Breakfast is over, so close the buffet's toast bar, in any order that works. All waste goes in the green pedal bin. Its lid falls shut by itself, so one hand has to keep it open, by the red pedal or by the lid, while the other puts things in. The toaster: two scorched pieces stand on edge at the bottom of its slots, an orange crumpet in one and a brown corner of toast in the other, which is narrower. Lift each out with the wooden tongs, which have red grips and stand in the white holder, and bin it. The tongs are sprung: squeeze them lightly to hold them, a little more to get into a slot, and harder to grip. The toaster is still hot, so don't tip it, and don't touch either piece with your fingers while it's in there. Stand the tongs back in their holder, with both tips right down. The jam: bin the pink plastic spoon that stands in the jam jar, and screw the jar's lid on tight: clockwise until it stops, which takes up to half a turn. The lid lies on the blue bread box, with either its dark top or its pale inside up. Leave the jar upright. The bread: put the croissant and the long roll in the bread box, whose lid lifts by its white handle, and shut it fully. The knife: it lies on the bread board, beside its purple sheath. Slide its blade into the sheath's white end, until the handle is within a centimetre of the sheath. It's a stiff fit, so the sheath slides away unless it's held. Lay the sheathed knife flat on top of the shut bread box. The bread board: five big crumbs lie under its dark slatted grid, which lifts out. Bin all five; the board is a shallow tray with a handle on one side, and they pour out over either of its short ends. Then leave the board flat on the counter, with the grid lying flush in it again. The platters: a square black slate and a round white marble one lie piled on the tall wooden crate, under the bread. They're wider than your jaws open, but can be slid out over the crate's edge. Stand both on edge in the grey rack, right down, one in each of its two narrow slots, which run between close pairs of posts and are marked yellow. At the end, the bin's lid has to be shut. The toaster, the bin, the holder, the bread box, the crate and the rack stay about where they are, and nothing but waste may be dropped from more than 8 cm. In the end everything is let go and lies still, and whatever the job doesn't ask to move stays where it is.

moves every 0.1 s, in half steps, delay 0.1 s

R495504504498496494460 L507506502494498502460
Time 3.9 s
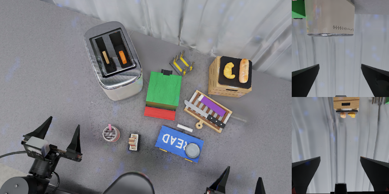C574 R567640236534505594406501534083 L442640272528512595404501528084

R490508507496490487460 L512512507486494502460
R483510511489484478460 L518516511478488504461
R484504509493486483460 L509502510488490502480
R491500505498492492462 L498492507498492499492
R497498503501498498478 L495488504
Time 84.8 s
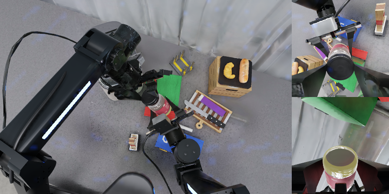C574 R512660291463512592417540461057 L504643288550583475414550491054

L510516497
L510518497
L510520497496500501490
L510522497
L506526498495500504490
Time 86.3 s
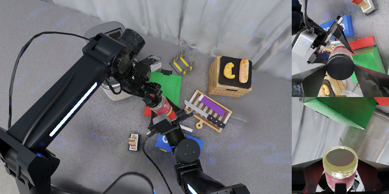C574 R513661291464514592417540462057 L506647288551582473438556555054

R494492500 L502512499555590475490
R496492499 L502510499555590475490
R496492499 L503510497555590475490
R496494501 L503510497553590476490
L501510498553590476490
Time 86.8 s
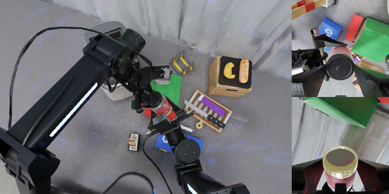C574 R513660291464513592417540462057 L506647288551582474503529596054

L501508496553590476490
L500510494553590476490
L500510494553590476490
L500508494553592476490
L500506492551590476490
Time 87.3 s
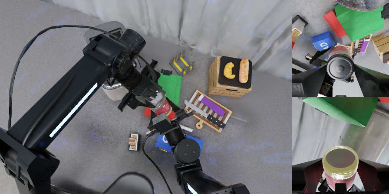C574 R512660291463512592417540461056 L507647289551582475566481573054

L499506490549586477490
L499508490548584477490
L499508490540574482490
L499508490535566483490
L497508488528554488490
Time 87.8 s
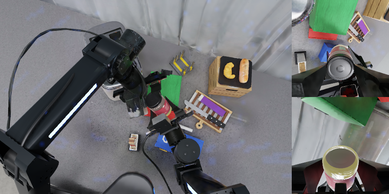C574 R512660291463512592417540461056 L507647289552582475585449510054

L495510491524546491490
R502504499 L493512492518534497490
R502504499 L494510493513524500490
R502504499 L489504499507514504490
R502504499 L484498503506506505490
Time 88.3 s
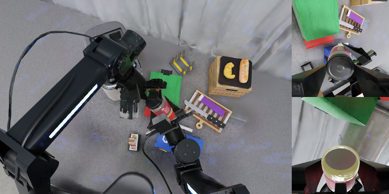C574 R512659291463512592417540461055 L508647288553581474578442478054

R502508499 L480494504504502507490
R501510498 L480490504504500507490
R504512499 L480492504502498508490
R506516498 L482498503502498508490
R505520496493502498500 L484502503500498506490
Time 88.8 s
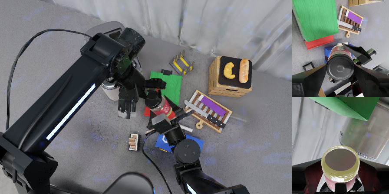C574 R511657291462509592417540462055 L507644288552581475578442475054

R507522496493502498500 L484502503500500506490
R507522496493502498500 L484504503500500506490
R507522496493504498500 L486504502500498506490
R507524496491504497500 L487506504500498508490
R508526498491504497500 L487506504500498508490
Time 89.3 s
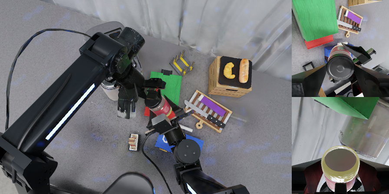C574 R511656291462508592417540462055 L507644288553581474578442475054

R508526498491504497500 L487506504500498506490
R510526497493504496500 L487506504502498506490
R510526497491504497500 L487506504502498506490
R508526498493504496500 L487506504500498508490
R508526498491504497500 L487506504500498508490
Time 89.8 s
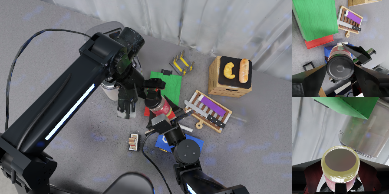C574 R511656291462508592417540462055 L507644288553581475577442475054

R510524497491504497500 L487506504500498508490
R510528497491504497500 L487508504500498506490
R510528497491504497500 L487508504500498506490
R500530494489498497490 L487508504500498506490
R491534490487492498490 L487508504500498506490
R493534492487494498490 L487508504500498506490
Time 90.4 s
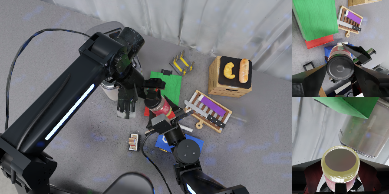C574 R511656291461508592417540461055 L507644288552581475578442475054

R495532491489496497490 L489506505502498506490
R497532490488496495528 L491506505502500506490
R498532492488496495528 L493506504502500506490
R502532493488500495518
R505534494488502495500 L514488490496500493490
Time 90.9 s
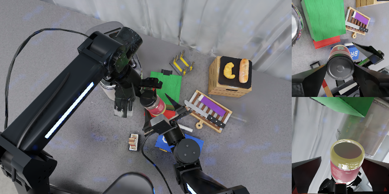C574 R509656291458508590418539459080 L503646290547585477582448474054

R505534494488502495500 L516486489495500491490
R505534494488502495500 L516488489495500491490
R505534494488502495500 L515486487495500491490
R513530473488502495500 L496480487495496497490
R523528451488502495500 L477472486497490503490
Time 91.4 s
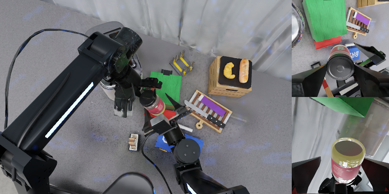C574 R510657290458509590418539458081 L503647290547586478582449474054

R531516436493500496500 L455470482497482509490
R536508433 L441474478498476515490
R530508447 L452480479496478514490
R521502446 L468484476497480509490
R525500436493498498500 L470490469498480507490
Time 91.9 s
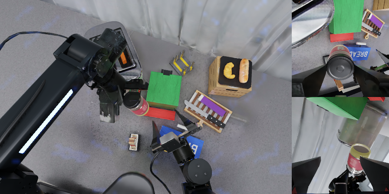C574 R516656277460510591418539459081 L490644288537592485591461484054

R525498436495498497500 L468492470498480509490
R523496437493496498500 L473496473500478508490
R524492434493496498500 L476504469500478508490
R523494431491496498500 L477510465500478508490
R513510454489496499500 L493502477501486502490
